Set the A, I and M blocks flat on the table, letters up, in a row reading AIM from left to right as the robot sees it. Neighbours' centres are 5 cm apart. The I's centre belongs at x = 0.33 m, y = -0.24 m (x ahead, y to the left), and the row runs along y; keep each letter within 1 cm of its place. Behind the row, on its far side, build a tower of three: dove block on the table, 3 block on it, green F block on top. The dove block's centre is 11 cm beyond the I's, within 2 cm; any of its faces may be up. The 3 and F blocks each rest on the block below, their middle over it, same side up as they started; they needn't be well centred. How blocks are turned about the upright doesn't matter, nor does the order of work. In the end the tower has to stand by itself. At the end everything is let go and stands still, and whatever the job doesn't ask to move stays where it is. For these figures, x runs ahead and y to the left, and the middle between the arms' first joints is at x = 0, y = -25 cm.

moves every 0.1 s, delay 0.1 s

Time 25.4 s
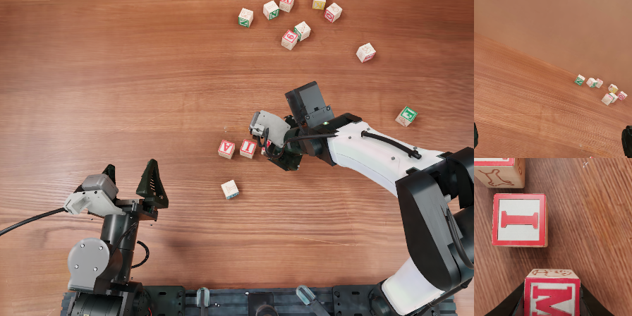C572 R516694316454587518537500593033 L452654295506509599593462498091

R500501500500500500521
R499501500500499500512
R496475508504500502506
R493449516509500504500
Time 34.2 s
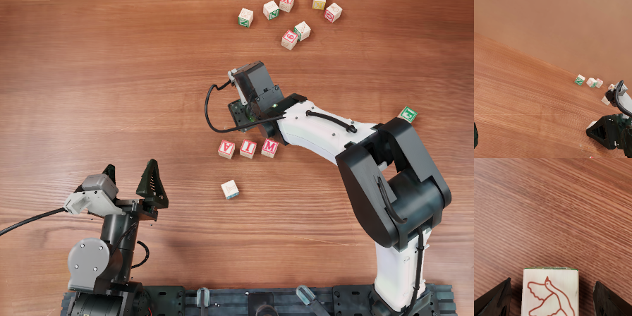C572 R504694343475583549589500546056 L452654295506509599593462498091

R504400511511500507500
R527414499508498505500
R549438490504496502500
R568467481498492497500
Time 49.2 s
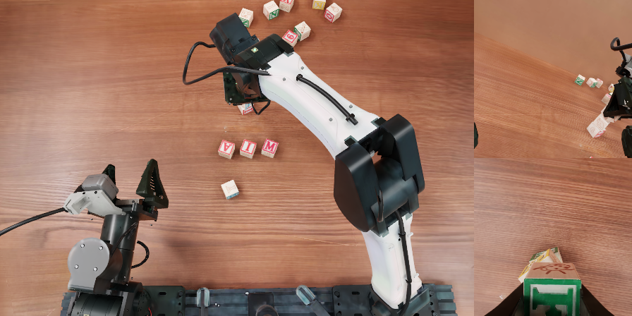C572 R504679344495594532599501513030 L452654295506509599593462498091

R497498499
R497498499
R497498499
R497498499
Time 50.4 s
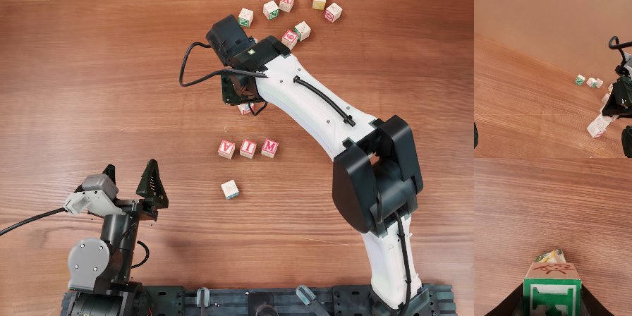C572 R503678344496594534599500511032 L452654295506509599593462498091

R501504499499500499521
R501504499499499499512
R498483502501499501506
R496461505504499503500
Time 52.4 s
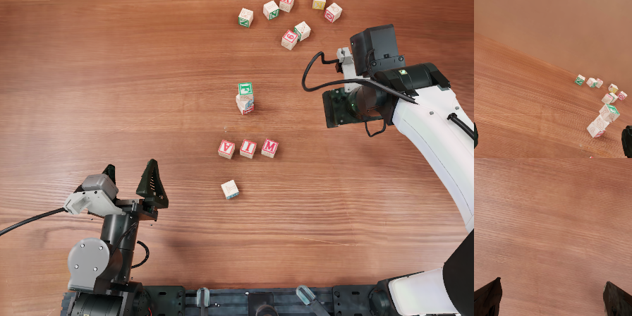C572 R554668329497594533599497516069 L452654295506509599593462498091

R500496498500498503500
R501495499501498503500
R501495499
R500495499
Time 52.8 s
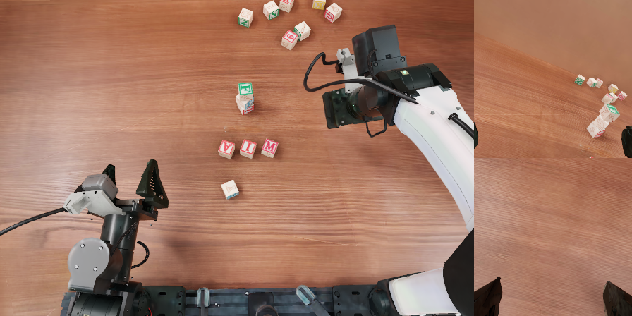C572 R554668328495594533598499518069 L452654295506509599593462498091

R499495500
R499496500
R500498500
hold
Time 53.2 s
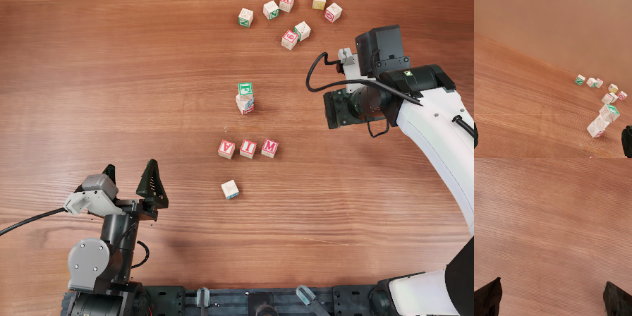C572 R554667328493594533598500519069 L452654295506509599593462498091

hold
hold
hold
hold
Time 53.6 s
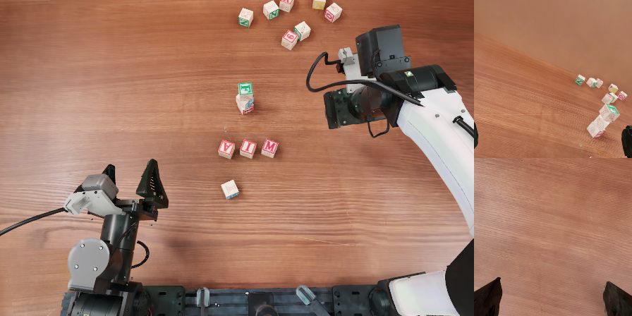C572 R554667328493594534598500519069 L452654295506509599593462498091

hold
hold
hold
hold
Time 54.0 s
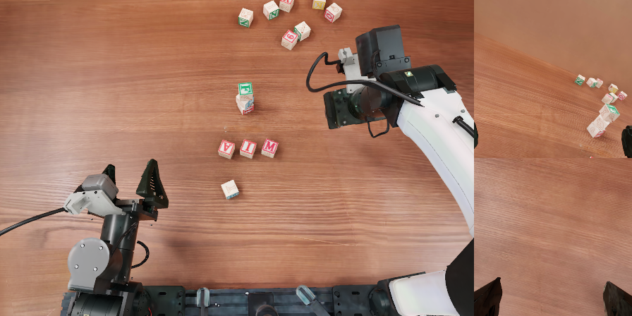C572 R554667328493594534598500519069 L452654295506509599593462498091

hold
hold
hold
hold
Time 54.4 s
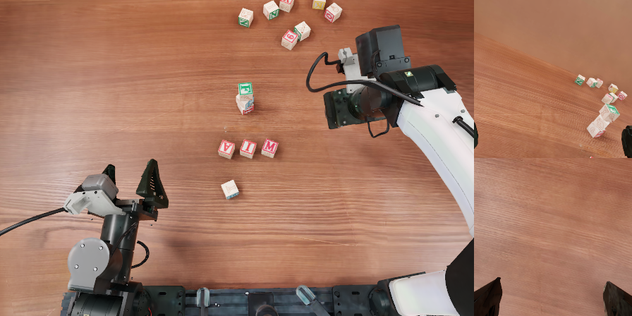C572 R554667328493594534598500519069 L452654295506509599593462498091

done
